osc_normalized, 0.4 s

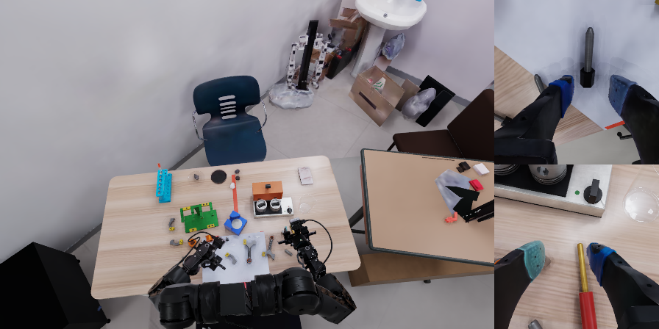R 280 -242 84, 75 10 -65, 16 -99 2, 36. L 180 132 12, -7 5 -100, -63 -78 0, 30. Camera -42 -37 1251, 50 -3 -87, -11 -99 -2

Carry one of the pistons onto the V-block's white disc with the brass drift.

[-0.216, -0.112, -0.092, 0.002, 0.115, 0.080, 0.23, 0.000, 0.000, 0.000, 0.000, 0.000, 0.000, 0.38]
